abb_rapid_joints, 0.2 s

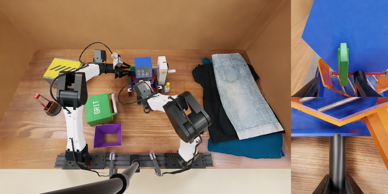R joints 36 107 52 -4 16 25, 364 -51 20, 58 5 -81, 10 -100 0, 16. L joints -7 138 98 -11 72 51, 506 46 102, 12 -97 -23, -99 -11 -2, 41. Camera -48 -50 805, 46 0 -89, 0 -100 0
T_ROB_R: MoveAbsJ [35.6,107.3,52.4,-4.0,16.2,24.8], vmax, fine, tool0;
T_ROB_R: g_MoveTo 15.8;
T_ROB_L: MoveAbsJ [-6.9,138.2,98.0,-11.3,72.2,50.6], vmax, fine, tool0;
T_ROB_L: g_MoveTo 40.6;

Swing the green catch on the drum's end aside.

T_ROB_R: MoveAbsJ [35.5,107.4,52.3,-4.4,15.6,24.5], vmax, fine, tool0;
T_ROB_R: g_MoveTo 0.0;
T_ROB_L: MoveAbsJ [-8.5,136.3,96.9,-9.3,72.5,47.4], vmax, fine, tool0;
T_ROB_L: g_MoveTo 41.4;
